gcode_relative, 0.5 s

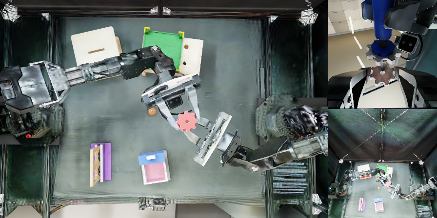R -1 -59 278, 50 87 -2, -87 50 0, 17. L -2 -61 371, -84 -36 41, 39 -92 -1, 43. Camera -2 2 884, 6 -2 -100, 0 -100 2

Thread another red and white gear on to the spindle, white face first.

T1 G91 G1 X0.0 Y0.0 Z0.0 A0.0 B0.0 C0.0 S0.0
T2 G91 G1 X2.0 Y-2.7 Z-8.3 A-0.4 B0.2 C0.2 S0.0
